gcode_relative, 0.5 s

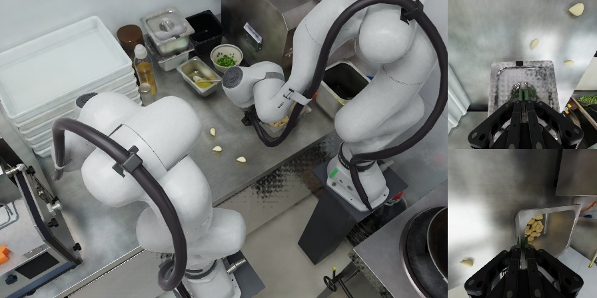R 314 -162 76, 0 -42 -91, 1 -91 42, 11. L 403 406 103, -1 13 -99, -100 -7 0, 8. Camera -319 431 1233, 44 -29 -85, -55 -83 0

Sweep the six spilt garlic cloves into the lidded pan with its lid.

T1 G91 G1 X-17.3 Y8.2 Z42.1 A-0.1 B-0.2 C4.5 S0.0
T2 G91 G1 X-0.3 Y0.0 Z-0.1 A0.0 B0.0 C0.0 S0.0
